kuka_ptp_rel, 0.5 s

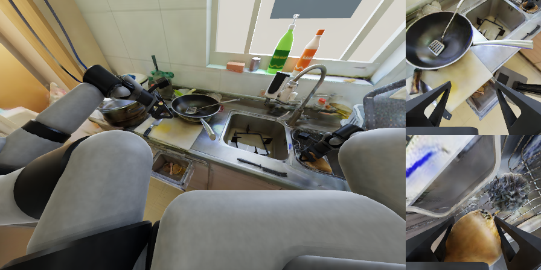R joints -14 77 -20 -89 25 43 -47, 427 -521 -49, 14 7 -99, 47 -88 0, 81. L joints -11 70 15 -133 35 54 -64, 508 225 205, 31 -57 -76, -88 -47 -1, 89. Torso joints 556. Base. Camera 64 62 501, 70 0 -72, 0 -100 0

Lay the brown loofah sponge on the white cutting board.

R: PTP_REL {A1 -2.15, A2 8.34, A3 -0.49, A4 -4.35, A5 5.67, A6 1.10, A7 -2.05}
R: GRIP(75.4)
L: PTP_REL {A1 0.09, A2 -13.42, A3 -6.62, A4 1.98, A5 -1.32, A6 -10.64, A7 4.48}
